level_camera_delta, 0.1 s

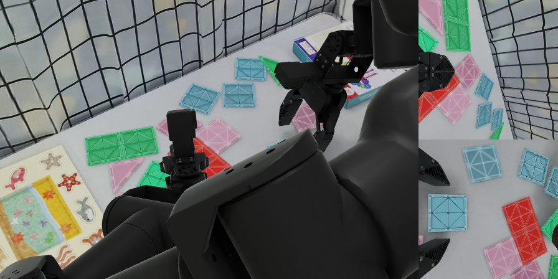R 170 828 685, -31 94 -13, -40 0 92, 87. L -54 810 651, -10 52 85, 99 -2 13, 0. Camera 872, 0 77 64, 100 0 0

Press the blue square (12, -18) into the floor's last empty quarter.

R499499497500500500501 L503506504503503501500
